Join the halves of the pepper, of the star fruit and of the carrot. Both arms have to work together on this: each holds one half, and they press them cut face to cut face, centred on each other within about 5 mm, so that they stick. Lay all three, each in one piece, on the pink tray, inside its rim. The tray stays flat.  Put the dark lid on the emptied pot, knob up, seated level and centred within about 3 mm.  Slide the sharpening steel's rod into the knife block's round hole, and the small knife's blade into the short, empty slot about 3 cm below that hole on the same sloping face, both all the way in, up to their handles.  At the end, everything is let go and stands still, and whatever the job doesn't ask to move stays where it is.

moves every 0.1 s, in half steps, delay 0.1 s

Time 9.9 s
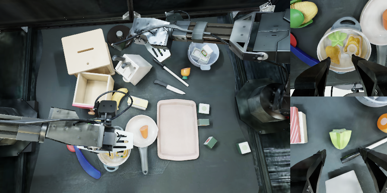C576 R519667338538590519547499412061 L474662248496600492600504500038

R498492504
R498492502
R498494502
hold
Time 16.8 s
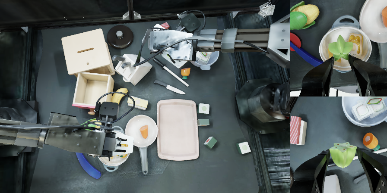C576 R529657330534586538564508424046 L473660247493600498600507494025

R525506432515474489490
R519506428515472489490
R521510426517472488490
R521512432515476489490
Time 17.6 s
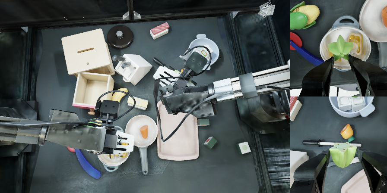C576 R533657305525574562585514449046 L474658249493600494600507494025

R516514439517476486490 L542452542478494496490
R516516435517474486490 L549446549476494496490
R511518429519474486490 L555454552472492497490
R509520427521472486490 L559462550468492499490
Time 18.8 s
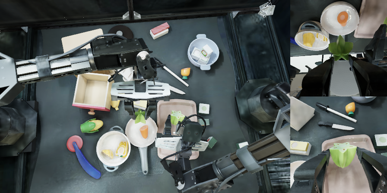C576 R527659270501552585600508494046 L500642269499585447600503502025

R458510454515484493490 L549512497474496497490
R461508462513486495490 L544516486478496496490
R469508469511488495490 L535512487482496496490
R478508474509492495490 L529508491486496499490
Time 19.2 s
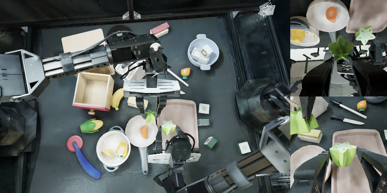C576 R520659262494548588600505503046 L507645267500577436600502503025

R486508481508494497490 L523508492490496499490
R489508485506494497490 L519508490490496499490
R491508489506494497490 L517508490492496497490
R493508489504496498490 L517508490492498497490
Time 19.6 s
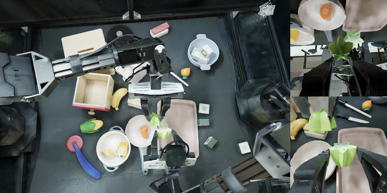C576 R517659260493546588600504506046 L509647266501574433600502504025

R495508489506496499490 L515508487494498497490
R495508489506496497490 L515508487494498499490
R495508489506496497490 L515504485494498497490
R497508492504496498490 L513502489
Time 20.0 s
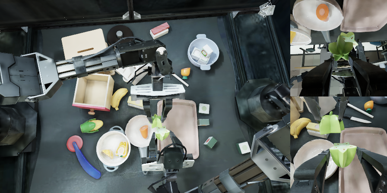C576 R516659259492545589600504507046 L511649265502572431600502505025

R500508496 L509498491
R502510496 L507498495
R502508496 L507496495
R504510496 L507496495
R502510498 L507496495
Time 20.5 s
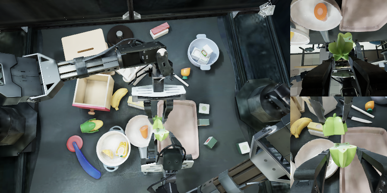C576 R516659258492545589600504507046 L511649264503572430600502506025

R502508496 L505498494
R502506500 L502498496
hold
hold
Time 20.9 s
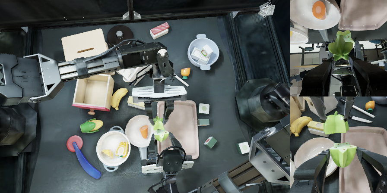C576 R516659258491544589600504508046 L512649263503571430600501506025

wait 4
R498496504494498495490 L504502496506502503490
R495490508490496495490 L507506491510504505490
R495486510490498497490 L505512486508504505490
R495478514494502501490 L502512484504504502490
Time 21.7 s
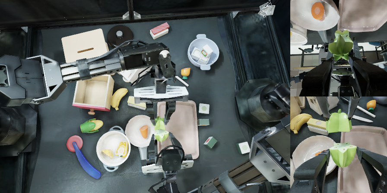C576 R516660258490547588599501511046 L513649262502574432600503505025

R496478516 L499514490
R496480516 L499512494
R497480514 L498512496
R495482514 L495512493
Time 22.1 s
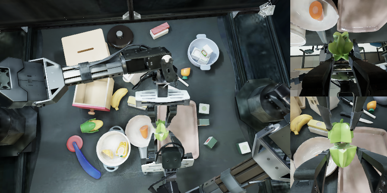C576 R516659259490547588599501511046 L514650261502574433600502505025

R497484512 L494512495
R497486510 L494510497
R497486510 L494508497
R497486510 L494508497
R497486510 L494508497
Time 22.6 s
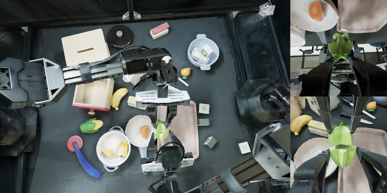C576 R516658259490547587599501511046 L514651261502574433600502505025

R497488508 L494508497
R497494506 L494504499
R498498500 L496500502
R498500498 L498498504
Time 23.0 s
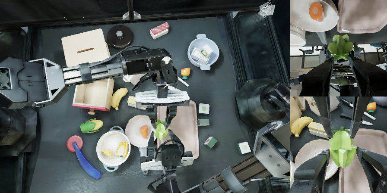C576 R515657260490548587599501510046 L514651261501574433600503505025

R500502496 L498496504
L496498504
L498496504
R500502496 L498498504
L498498504
L498498504
L498496504
L500498504
R502504498 L500498502
R502504498
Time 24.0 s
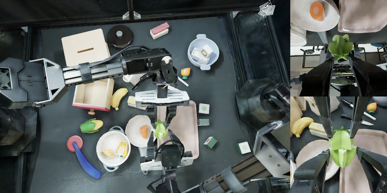C576 R515657260490548587599502510046 L513651261501574433600503504025

R500504498
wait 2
R502504500
R500504500
R500502500
R500498498
R502500498 L500500500500500500522
L500500500500500500522
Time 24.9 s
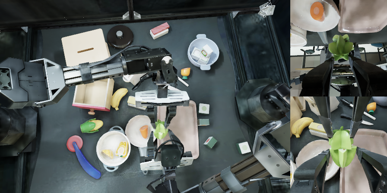C576 R515657260491548587600502509046 L513651261500574433600503504026

L500500500500500500518
R496498498 L504498500
R496498500 L504498500
R496498500
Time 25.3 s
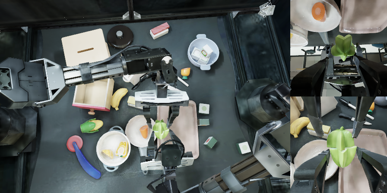C576 R515657260492548587600501509046 L513651261500574433600504503045

hold
hold
hold
L501488508
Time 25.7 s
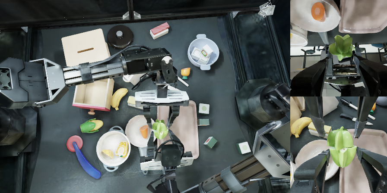C576 R515657260491548587600502509046 L513651261500574433600503504045

L500480516
L497464534502502498515
L494450546502504496515
R506494482496498498490 L486462525507514491509
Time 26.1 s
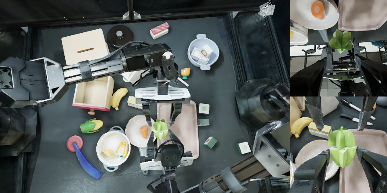C576 R515657260491548587600502509046 L513645265500574433600501501058

R511488467494496497490 L480480498512526485500
R522480442488492497490 L478488476514532481500
R525470424482490498490 L478484462514532479500
R523470430482490500490 L481482464512526483500
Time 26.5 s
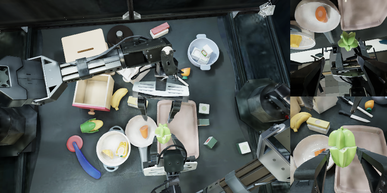C576 R519656253489552585599498513046 L510645264497579438599493485060

R529486447476486498490 L479484468512528481500
R540504462470482495490 L475486467514532479500
R548524485465478493490 L471486465514536477500
R550538499463476492490 L470484459514538477500
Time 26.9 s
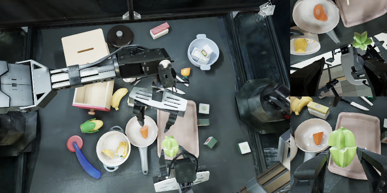C576 R524656246483562576598499522046 L508644260495582443594484470060

R551548513463476490490 L470486461514540479500
R550554519463476490490 L469486463516540479500
R542556522469480491490 L469488467514540479500
R534556523473484493490 L469488467514540479500
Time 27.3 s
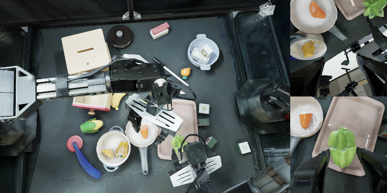C576 R534665247476580556592500539046 L503643252493588453579476444060

R518550520484492496490 L469488469514538479500
R509546513492498497490 L469488469514540479500
R501532508 L469490469514540481500
R501528508 L467490471512542481500
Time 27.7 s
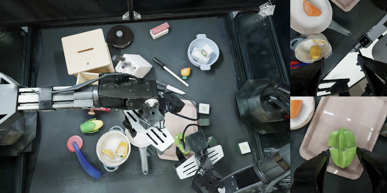C576 R536672249475584548590502543046 L499642247493592461560472425060

R501520510 L468492473512542481500
R501514508 L466490473512542481500
R501510508 L466490475514542483500
R501510508 L466492475514542483500
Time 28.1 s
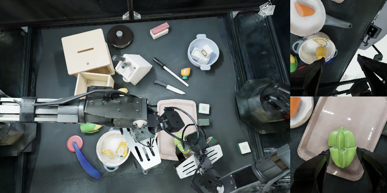C576 R536673249475584548590503543046 L494641242494595468536473411060

R501510508 L468494477512542483500
R501510508 L468494477512542483500
R499508508 L468494477512542485500
R500506504 L468494479513542485500
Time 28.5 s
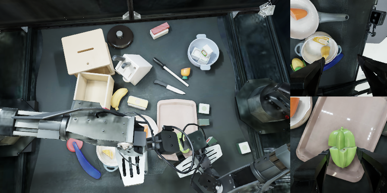C576 R536674250476584549591502542046 L490641238496597476509476403060

R500504502 L468494481512542485500
L468494481512542483500
L468496481512544485500
L470496481513544485500
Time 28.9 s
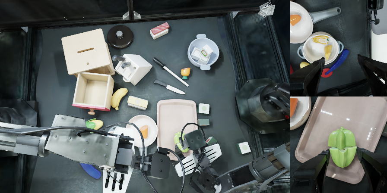C576 R536674250476584549591501542046 L486640234499598482486482403060

L470496481513544487500
L470498483513542487500
L470498483511544487500
L469498485511544487500
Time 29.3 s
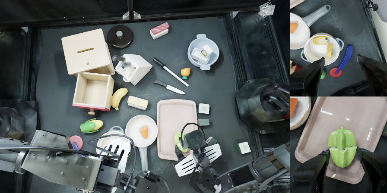C576 R536674250476584549591501542046 L481639230504599489457491410060

L469498485513544487500
L469498485513542487500
L471498485513544487500
L471500485513544489500
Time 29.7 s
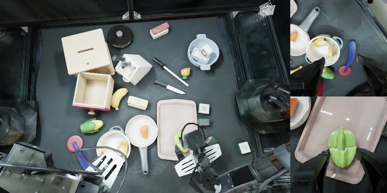C576 R536674250476584549591501542046 L476638227509599494434501425060

L471500487513544489500
L471500487513544489500
L471500487513544489500
L473502487513544489500
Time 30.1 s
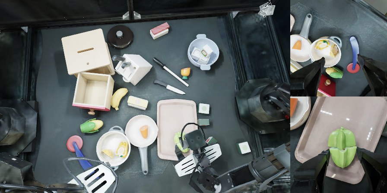C576 R536674250476584549591501542046 L472637223514599498417511445060

L473502487513544489500
L473502487513544491500
L473502489513542491500
L477504492513536491500
